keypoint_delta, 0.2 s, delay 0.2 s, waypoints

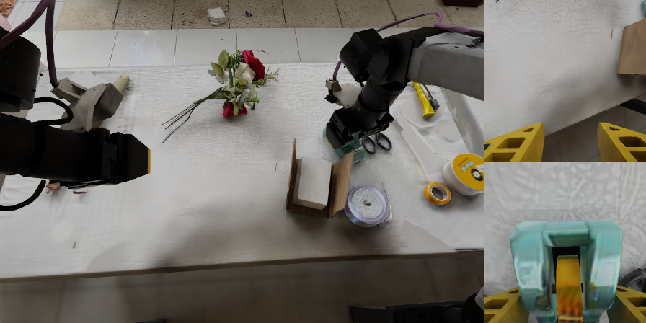R 251 522 318, 0 100 -1, 92 0 40, 52. L -148 363 168, 48 84 25, 88 -48 -6, 38. Camera 556, 2 90 44, 100 -3 0

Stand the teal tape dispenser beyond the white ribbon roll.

R498504499509500505491500499 L500500500504499499495503499
